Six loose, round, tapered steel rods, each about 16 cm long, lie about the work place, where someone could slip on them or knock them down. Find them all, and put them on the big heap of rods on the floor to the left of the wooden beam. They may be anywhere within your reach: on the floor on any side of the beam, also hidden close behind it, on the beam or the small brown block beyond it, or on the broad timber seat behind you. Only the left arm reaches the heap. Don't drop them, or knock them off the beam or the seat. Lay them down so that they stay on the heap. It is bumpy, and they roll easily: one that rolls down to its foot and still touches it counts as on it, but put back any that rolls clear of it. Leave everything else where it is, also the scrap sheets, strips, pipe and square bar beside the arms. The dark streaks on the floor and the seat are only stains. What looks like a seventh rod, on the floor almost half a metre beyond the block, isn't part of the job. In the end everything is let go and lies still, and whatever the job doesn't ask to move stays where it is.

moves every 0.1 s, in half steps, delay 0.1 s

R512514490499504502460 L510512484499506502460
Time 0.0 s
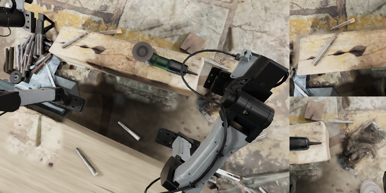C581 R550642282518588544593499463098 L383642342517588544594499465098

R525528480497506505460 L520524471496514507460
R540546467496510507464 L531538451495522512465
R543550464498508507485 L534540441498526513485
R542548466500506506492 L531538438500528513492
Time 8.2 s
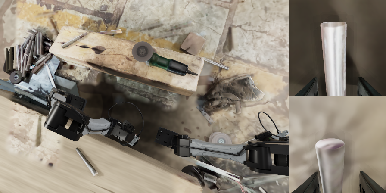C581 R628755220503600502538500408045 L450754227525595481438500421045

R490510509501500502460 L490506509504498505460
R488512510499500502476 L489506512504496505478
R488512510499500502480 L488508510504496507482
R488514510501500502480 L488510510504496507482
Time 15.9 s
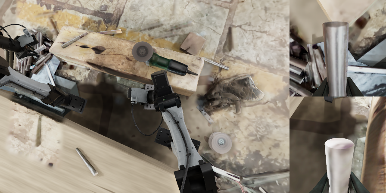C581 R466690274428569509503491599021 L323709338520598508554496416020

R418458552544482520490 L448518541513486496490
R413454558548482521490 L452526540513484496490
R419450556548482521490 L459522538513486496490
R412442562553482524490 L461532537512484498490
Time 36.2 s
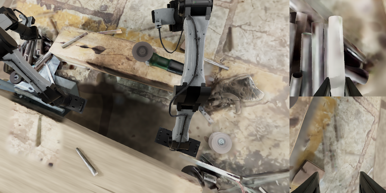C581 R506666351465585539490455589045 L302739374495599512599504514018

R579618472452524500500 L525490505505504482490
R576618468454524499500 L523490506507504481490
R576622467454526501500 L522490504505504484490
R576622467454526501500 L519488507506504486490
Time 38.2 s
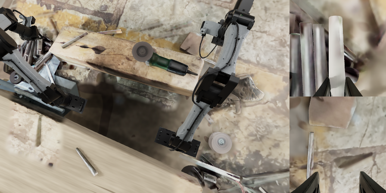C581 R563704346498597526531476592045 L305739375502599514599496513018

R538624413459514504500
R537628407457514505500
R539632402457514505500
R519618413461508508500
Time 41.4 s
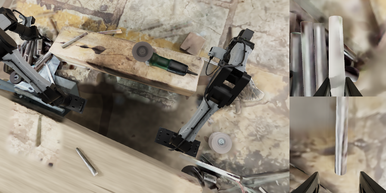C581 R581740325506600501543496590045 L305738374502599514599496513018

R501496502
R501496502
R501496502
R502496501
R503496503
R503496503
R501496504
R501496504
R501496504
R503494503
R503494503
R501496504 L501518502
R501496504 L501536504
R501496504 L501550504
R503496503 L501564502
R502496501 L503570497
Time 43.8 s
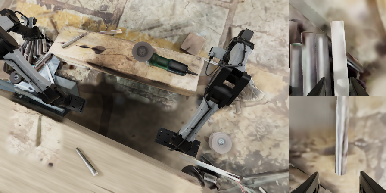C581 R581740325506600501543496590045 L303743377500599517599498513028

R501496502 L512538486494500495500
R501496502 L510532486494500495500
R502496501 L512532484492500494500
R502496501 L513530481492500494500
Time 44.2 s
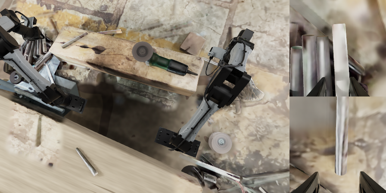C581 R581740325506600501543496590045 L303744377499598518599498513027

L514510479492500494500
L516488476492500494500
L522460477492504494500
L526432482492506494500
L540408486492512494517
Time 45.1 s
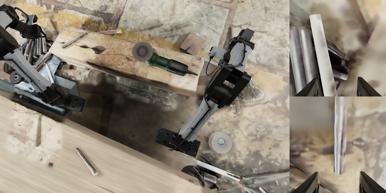C581 R582739325507600502543495590045 L310735376504599512600495506044

L583366533506546498500
L600370534506552498500
L613374535506556498500
L607388528506554498500
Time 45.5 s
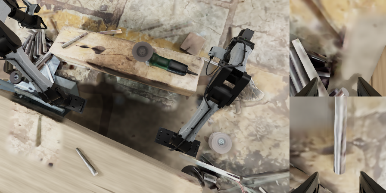C581 R582739325507600502543495590045 L322722383506599512599496484044

L597404523506548498500
L588418513506544498500
L586426514508542498500
L584432516510542499500
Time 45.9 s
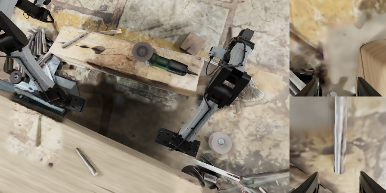C581 R582739325507600502543495590045 L338715389510599510592495460044

L584434520512542498500
L591440523512542498500
L593446524512542498500
L590458521510542499500
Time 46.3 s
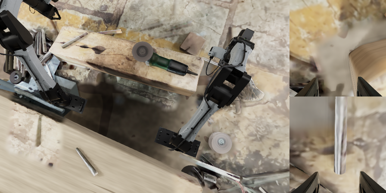C581 R582739325507600502543496590045 L350712392512599511582496443044

L589472517508540500500
L588486513506540498500
L587500511504540499500
L585510512504540499500
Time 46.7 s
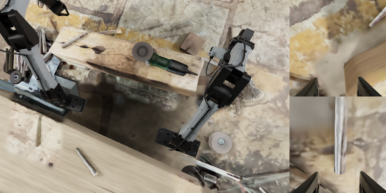C581 R582739325507600502543496590045 L364710396513598512569500428044

L585520510504540499500
L586522507503540497500
L583520510506540498500
L583522506505540496500
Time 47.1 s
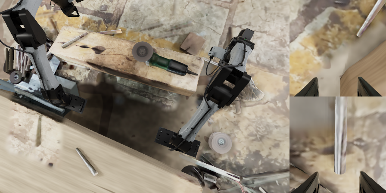C581 R582739325507600502543496590045 L378715397515599509554499416044

L582526500505540496500
L580526496505540496500
L578532489503542495500
L577540479501542496500
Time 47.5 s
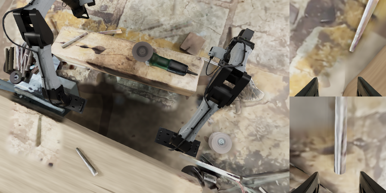C581 R582739325507600502543496590045 L390720397516598508537501407044

L573546472498540494500
L569554464496538495500
L562554464496536495500
L553550467496532495500
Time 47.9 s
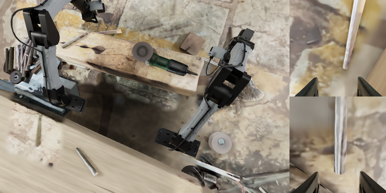C581 R582739325507600502543496590045 L401728394518598504519501402044

L542540473496526495500
L532534480498520494500
L522528483498514494500
L516526485498510494500
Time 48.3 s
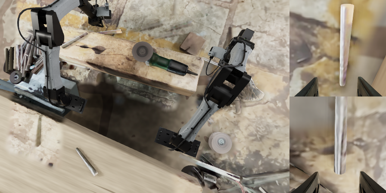C581 R582739325507600502543496590045 L407735391519598502507500400044

L516524485496510495500
L516522483496508495500
L516520483496508495500
L516516483496508495500
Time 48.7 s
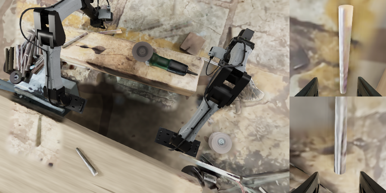C581 R582739325507600502543496590045 L409739391520598502505501400044

L514516483497508497500
L512514484495508497500
L511510482495506497500
L507506483495506497500
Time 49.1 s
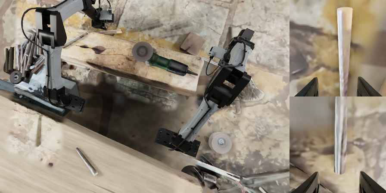C581 R582739325507600502543496590045 L410741391520598502503501400044

L506500486495504497500
L506498486495504497500
L506498486495504497500
L504498486495504497500
L504498486
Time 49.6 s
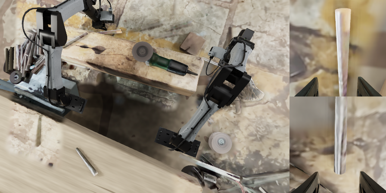C581 R582739325507600502543496590045 L410742390521598501502501400044

L501498489
L500498492
L499498496
hold
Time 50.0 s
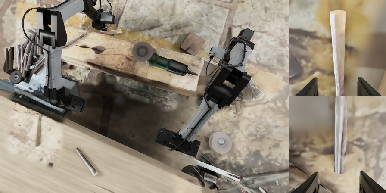C581 R582739325507600502543496590045 L411742389521598499501499400044

hold
hold
hold
R501530504 L501528502502498499500
R504556507500502500500 L502552501
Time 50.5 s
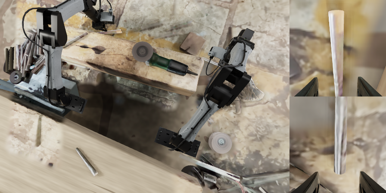C581 R582739325507600502543495590045 L411742388521598498501498400044

R504562507 L503558503501496498500
R501582504 L506564506
R496592493495504504500 L509558508
R498590492495504504500 L510548512506496498500
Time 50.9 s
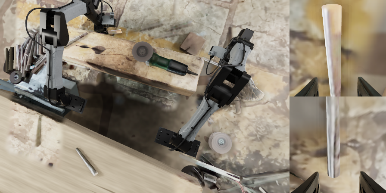C581 R583743327508600504543493590045 L410750387521598497501497400044

R498580492495504504500 L510542512506496498500
R499568496 L510534512
R497560497 L507530510
R496558493 L505528511
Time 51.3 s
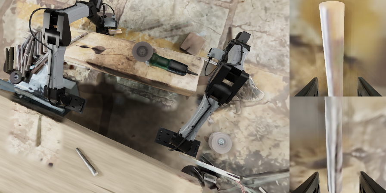C581 R583749328508600503543494590045 L411755387522598498501498400044

R495560489 L505526511
R492564488 L505526511
R492560488 L506522513
R492556488495502504493 L506520513504496499494
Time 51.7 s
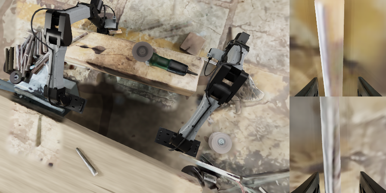C581 R583752328508600504543493590045 L411757387522598498501497400044

R495552489495502504493 L505522511504498499494
R495548489497502503460 L505522511502498499460
R492546488495502504462 L504522511502498499461
R490546488495500504482 L503522510502498501483
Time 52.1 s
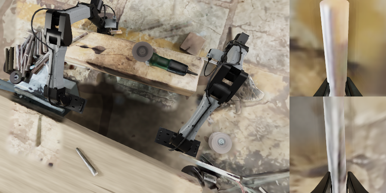C581 R584752328508600504543493590009 L412757387523597498501498400018

R485552479493500504500 L500522508502498501483
R485552479491502505500 L500522508502498501483
R487552479493502504500 L500520506
R487550477491502505500 L499522504
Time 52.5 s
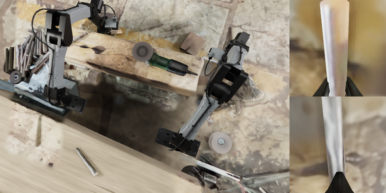C581 R584752330509599506543491590000 L412757388523597498501497400019

R486550475491500505500 L500522506
R484550476491500505500 L500522506
R486550475491500505500 L499522504
R486550475492500507500 L499522504
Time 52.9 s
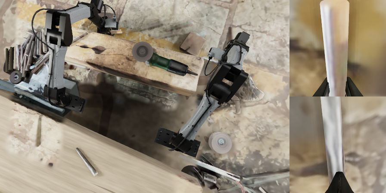C581 R584752330509599506543490590000 L412757388523597498501497400019

R484550474490500507500 L500522506
R481550472490500507500 L500522506
R481550472490500507500 L500522506
R490520486490496507500 L499522504
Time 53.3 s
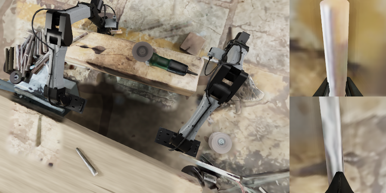C581 R585752330510599507543490589000 L412757388523597498501497400019

R496492499490492507500 L499522504
R493486498490494507540 L500522506
R491482490491494505540 L499522504
R487484483491496505540 L500522506
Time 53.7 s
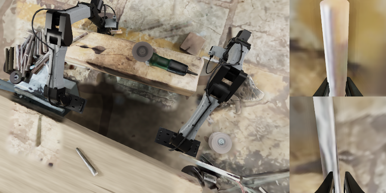C581 R585751331509600505543492590026 L412757388523597498501497400019

R488486483493496504515 L500522506
R492486488497496503508 L499522504
R496486493 L499522504
R496484495 L500522506
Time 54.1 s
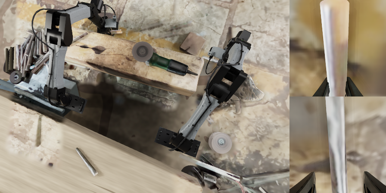C581 R584751329507600502542496590053 L412757388523597498501497400019

R498480501 L500522506
R496480501 L500522506
R499480502 L499522504
R501480502 L500522506
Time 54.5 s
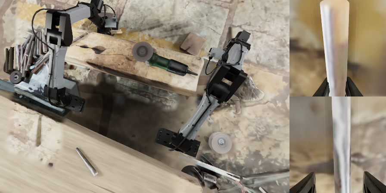C581 R584752328506600501542497591053 L412757388523597498501497400019

R502480506 L499522504
R502486506 L499522504
R499496502 L499522504
L499522504
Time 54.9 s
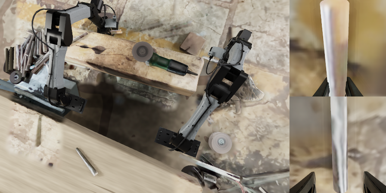C581 R584749329506600502541496591053 L412757388523597498501497400019

R499504498 L499522504
L500522506
L500522506
L499522504
L499522504
L499522504
L500522506
L499522504
R502514499 L499522504
R504524499 L499522504
R506534500 L499522504
R508544500 L499522504
R505544496 L499522504
R505552496 L500522506
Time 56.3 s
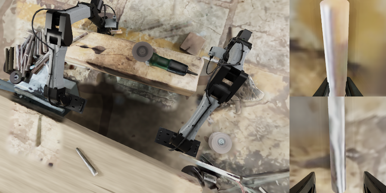C581 R584749329507600503541495591053 L412757388523597498501497400019

R503552497 L500522506
R501554498 L499522504
R501546498498498501500 L500522506
R504544499 L499522504
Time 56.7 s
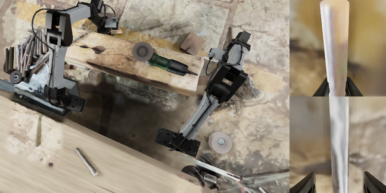C581 R584753329506600502541495591053 L412757388523597498501497400019

R504544499 L499522504
R504544499 L499522504
R501544498498500501495 L499522504
R502538499498500501495 L500522506
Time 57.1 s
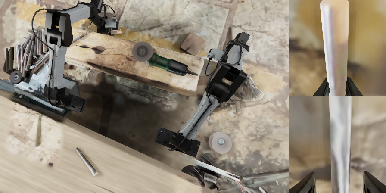C581 R584755329506600502540495592053 L412757388523597498501497400019

R502534499500500500460 L500522506
R504530499500500500460 L499522504
R501530498498500501468 L500522506
R501530496498500501480 L499522504
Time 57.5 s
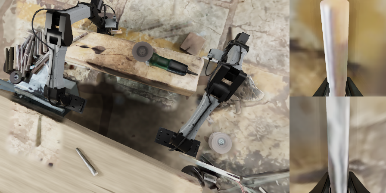C581 R585756330507600503540494592021 L412757388523597498501497400019

R501530496498500501480 L500522506
R501530496498500501480 L500522506
R500530494 L500522506
R500530494 L499522504
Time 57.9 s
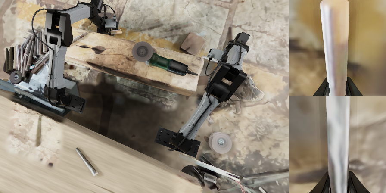C581 R585756330507600503540494592021 L412757388523597498501497400019

R498528492 L500522506
R497528490 L499522504
R497528490 L499522504
R497528490 L499522504
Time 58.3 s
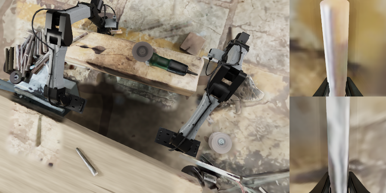C581 R585756330507600503540494592021 L412757388523597498501497400019

R496530489 L499522504
R497530490 L500522506
R495488497 L494484506
R494446502501500502490 L488446508499498504490
R489408518507506508490 L472416525500494506490
R482370531513512517490 L459384544500490508490
R473352548520518525490 L448378568507486508490
R484364551522518518490 L455398566510486505490
R480368556525520522490 L445418559509484508490
